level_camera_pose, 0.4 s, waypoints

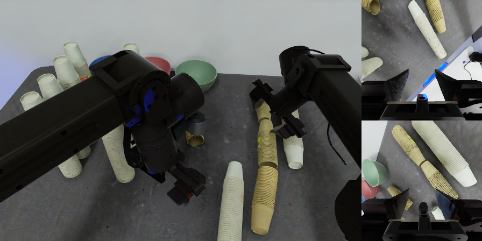R 225 493 466, -12 92 38, 56 38 -74, 67. L -16 430 227, 20 97 -11, 64 -22 -74, 67. Camera 607, 0 73 68, 100 0 0
R556623366488592538556538426067 L496607307520597489564478426067

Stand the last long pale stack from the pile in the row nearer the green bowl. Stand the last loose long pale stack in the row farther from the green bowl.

R577626374501590544588520457066 L514622308523596484587472459066
